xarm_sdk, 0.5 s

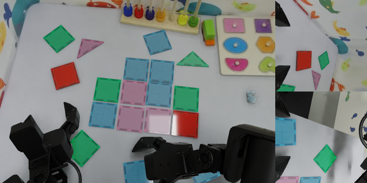R 203 46 43, -14 59 -79, 97 23 0, 88. L 323 293 84, 72 38 -58, 47 -88 0, 87. Camera 159 41 752, 34 4 -94, 10 -99 0
right.set_servo_cartesian([202.7, 46.2, 43.1, 179.7, -37.5, 103.6])
right.set_gripper_position(691)
left.set_servo_cartesian([322.7, 292.6, 83.7, 179.7, -54.2, 28.1])
left.set_gripper_position(689)

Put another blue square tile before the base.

right.set_servo_cartesian([189.7, 52.3, 37.6, 180.1, -38.2, 104.0])
right.set_gripper_position(697)
left.set_servo_cartesian([320.5, 305.3, 85.4, 179.9, -54.9, 29.4])
left.set_gripper_position(697)
